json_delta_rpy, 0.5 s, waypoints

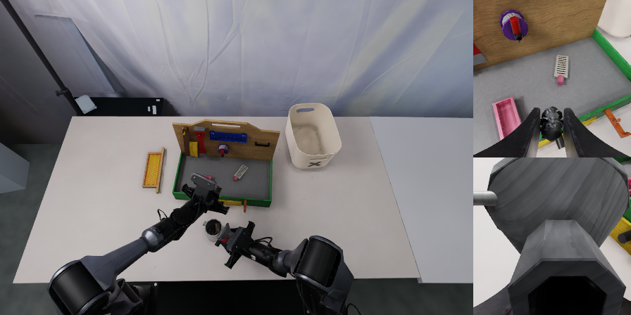R 185 18 62, 45 75 -48, 85 -52 -1, 40. L 319 48 164, 67 -40 -62, -50 -87 2, 21. Camera -7 -1 988, 48 -3 -88, -2 -100 2

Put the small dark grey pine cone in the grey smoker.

{"right": {"position": {"x": 0.0, "y": 0.0, "z": -0.1}, "grip": 0.00}, "left": {"position": {"x": -80.9, "y": 7.8, "z": 12.9}, "rotation": {"roll": 0.4, "pitch": -4.8, "yaw": -11.1}, "grip": 0.16}}
